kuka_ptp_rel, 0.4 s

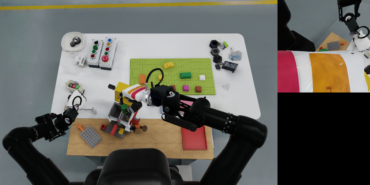R joints 119 -33 -6 100 -22 17 -23, 333 49 354, -45 63 -63, 81 59 0, 22, tips -71 113 181, -80 165 200, -69 120 145, -87 120 134, -108 124 127. L joints -81 44 39 -87 112 1 25, 448 350 48, -4 33 -94, 94 -31 -14, 33, tips -1 139 171, 4 196 183, 17 144 132, 32 153 122, 53 161 116. Camera 19 -29 1207, 41 2 -91, 2 -100 -2

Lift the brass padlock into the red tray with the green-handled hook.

R: GRIP(5.3)
L: PTP_REL {A1 -0.12, A2 -0.03, A3 0.25, A4 0.08, A5 -0.10, A6 0.16, A7 -0.04}
L: GRIP(37.6)
